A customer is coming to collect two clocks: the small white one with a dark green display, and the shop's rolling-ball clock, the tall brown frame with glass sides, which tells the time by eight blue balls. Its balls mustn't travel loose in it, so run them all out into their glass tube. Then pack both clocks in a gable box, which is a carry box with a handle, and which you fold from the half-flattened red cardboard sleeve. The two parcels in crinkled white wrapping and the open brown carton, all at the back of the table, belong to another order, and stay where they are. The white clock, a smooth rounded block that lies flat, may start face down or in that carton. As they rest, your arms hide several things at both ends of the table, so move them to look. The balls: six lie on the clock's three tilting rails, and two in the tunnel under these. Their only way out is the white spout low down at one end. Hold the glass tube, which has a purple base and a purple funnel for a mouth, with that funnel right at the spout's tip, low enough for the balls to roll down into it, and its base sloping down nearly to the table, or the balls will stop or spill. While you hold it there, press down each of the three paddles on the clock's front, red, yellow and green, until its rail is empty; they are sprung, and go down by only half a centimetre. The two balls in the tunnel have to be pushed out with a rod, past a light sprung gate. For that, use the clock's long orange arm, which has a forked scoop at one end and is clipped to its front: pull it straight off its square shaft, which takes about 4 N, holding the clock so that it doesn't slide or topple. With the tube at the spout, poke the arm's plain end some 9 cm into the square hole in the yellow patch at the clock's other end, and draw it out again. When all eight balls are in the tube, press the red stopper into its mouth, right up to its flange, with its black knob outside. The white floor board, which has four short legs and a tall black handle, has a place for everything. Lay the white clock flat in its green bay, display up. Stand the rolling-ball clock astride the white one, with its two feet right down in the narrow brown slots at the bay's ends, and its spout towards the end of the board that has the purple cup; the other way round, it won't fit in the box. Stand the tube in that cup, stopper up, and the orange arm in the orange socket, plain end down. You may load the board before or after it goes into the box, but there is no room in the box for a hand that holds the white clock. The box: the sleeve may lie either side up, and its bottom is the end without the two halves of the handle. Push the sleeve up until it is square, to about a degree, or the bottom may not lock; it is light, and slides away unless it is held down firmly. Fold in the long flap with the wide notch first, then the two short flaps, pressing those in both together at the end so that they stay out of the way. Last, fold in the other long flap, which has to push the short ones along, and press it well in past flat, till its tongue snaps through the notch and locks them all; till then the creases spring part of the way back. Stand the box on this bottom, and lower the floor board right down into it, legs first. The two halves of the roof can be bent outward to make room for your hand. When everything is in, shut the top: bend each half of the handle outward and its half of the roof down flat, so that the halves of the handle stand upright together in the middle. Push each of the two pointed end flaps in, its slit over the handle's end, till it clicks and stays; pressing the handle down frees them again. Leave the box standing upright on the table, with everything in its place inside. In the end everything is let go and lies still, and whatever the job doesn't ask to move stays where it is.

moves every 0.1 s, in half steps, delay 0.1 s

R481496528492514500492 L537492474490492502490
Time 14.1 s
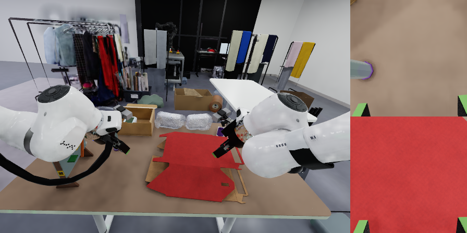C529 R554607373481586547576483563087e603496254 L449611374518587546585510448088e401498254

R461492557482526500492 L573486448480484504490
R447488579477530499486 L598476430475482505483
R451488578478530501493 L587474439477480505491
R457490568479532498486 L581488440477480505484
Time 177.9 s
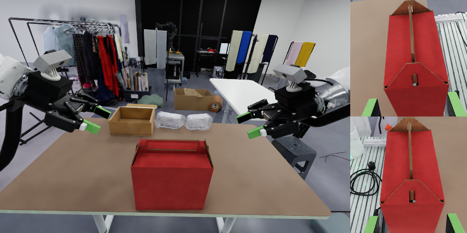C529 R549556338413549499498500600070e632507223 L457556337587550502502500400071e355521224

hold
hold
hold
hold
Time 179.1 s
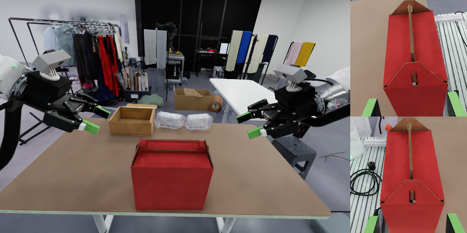C529 R549556338413549498498500600070e632507223 L457556337587550502502500400071e355521224

done
